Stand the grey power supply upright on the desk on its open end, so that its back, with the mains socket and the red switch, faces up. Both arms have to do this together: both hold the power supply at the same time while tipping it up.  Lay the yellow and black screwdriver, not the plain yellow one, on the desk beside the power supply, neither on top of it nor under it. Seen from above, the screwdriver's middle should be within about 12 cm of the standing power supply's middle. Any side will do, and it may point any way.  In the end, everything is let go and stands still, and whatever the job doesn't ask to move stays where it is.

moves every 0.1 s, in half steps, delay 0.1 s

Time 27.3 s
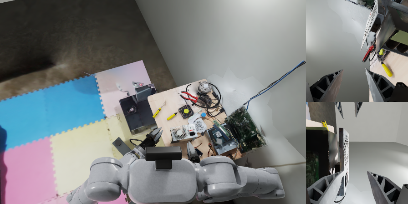C567 R555772304476500597500400500039e622713250 L517779328564500577526594479039e427737232

L483520535473474487500
L484518536476474488500
L486518538473476487500
L486520538472478486500
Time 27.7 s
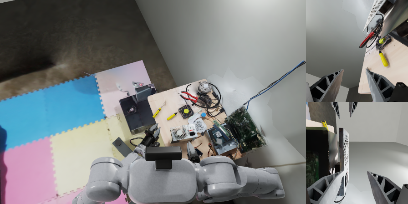C567 R555772304476500597500400500039e622713250 L513785335549512586538586467039e433739229

L487518539472478486500
L487520539471478487500
L490516540471480484500
L490514540471482484500
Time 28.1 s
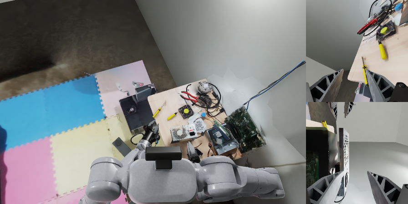C567 R555772304476500597500400500039e622713250 L510791342537527589552573456039e439741229

L490516540471484484500
L490514540471484484500
L491514539470486483500
L496512538471488481500
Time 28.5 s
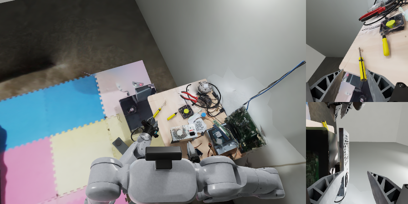C567 R555772304476500597500400500039e622713250 L507796348532544584564555447039e445744232

L494512536471490481500
L496516532470490483500
L498506524483494490500
L501504522485496489500
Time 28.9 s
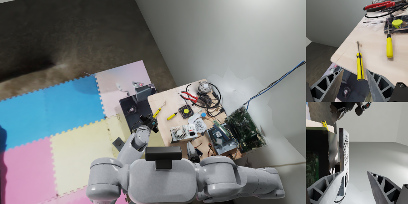C567 R555772304476500597500400500039e622713250 L506799354532557575573535442039e449747238

L502514516477496485500
L498508521483494487500
L501504519485496489500
L504508512482498489500
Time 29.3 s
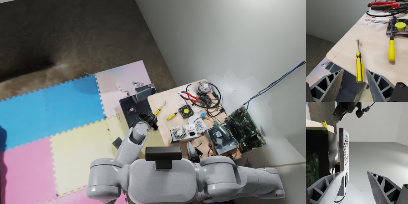C567 R555772304476500597500400500039e622713250 L506802356536564568577520440039e451748243

L503506518483498487500
L502506513488498491500
L501504512487498492500
L506508508482498489500
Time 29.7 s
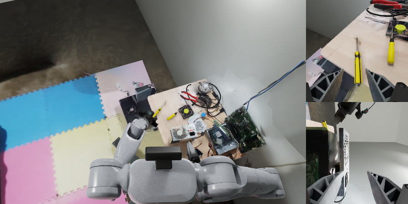C567 R555772304476500597500400500039e622713250 L507804358540569560579507439039e452749247

L504502512490498493500
L502498509
hold
hold
